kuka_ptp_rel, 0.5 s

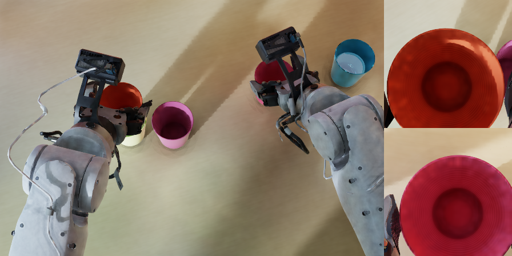R joints -66 -72 87 -82 -72 -9 47, 581 -296 84, 75 13 -64, 17 -99 0, 84. L joints 53 -91 -62 -77 76 -3 -52, 584 -9 152, 66 -40 -64, -52 -86 1, 83. Camera 179 -12 1037, 34 -10 -94, -29 -96 0

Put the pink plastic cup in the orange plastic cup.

R: PTP_REL {A1 1.23, A2 -1.04, A3 -1.36, A4 -6.57, A5 0.34, A6 1.64, A7 7.26}
R: GRIP(65.4)
L: PTP_REL {A1 0.59, A2 -0.17, A3 0.46, A4 2.79, A5 0.68, A6 -0.07, A7 3.11}
L: GRIP(102.4)
